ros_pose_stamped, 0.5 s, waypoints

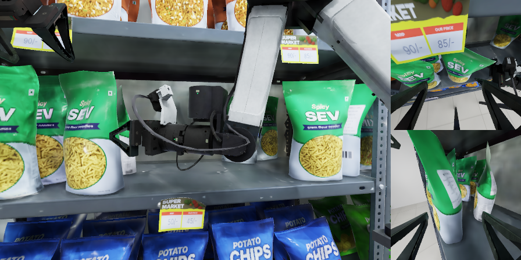R 280 141 133, 52 85 4, 86 -52 0, 98. L 199 277 277, 83 -15 -54, -18 -98 0, 97. Camera -150 64 156, 99 -16 -3, -16 -99 0
right_pose: {position: {x: 0.2800, y: 0.1413, z: 0.1333}, orientation: {x: -0.602, y: -0.340, z: -0.629, w: 0.354}}
right_gripper: {position: 0.0977}
left_pose: {position: {x: 0.1986, y: 0.2773, z: 0.2766}, orientation: {x: 0.874, y: -0.078, z: 0.477, w: 0.043}}
left_gripper: {position: 0.0973}

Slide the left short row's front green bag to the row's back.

right_pose: {position: {x: 0.2969, y: 0.1975, z: 0.1148}, orientation: {x: -0.602, y: -0.361, z: -0.614, w: 0.361}}
right_gripper: {position: 0.0978}
left_pose: {position: {x: 0.1986, y: 0.2772, z: 0.2766}, orientation: {x: 0.874, y: -0.078, z: 0.477, w: 0.043}}
left_gripper: {position: 0.0982}
